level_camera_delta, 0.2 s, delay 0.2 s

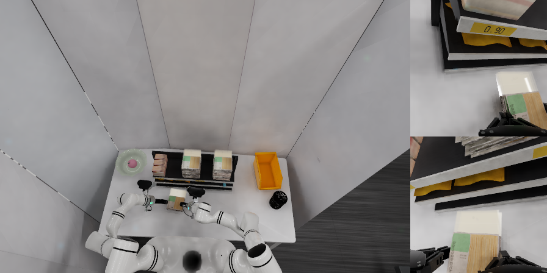R -101 1371 443, -33 87 37, 93 36 -2, 0. L -215 1366 456, 45 86 25, 88 -38 -27, 0. Camera 1416, 1 83 56, 100 -1 0

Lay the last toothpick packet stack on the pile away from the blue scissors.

R488456498501498504500 L508461498500502498500
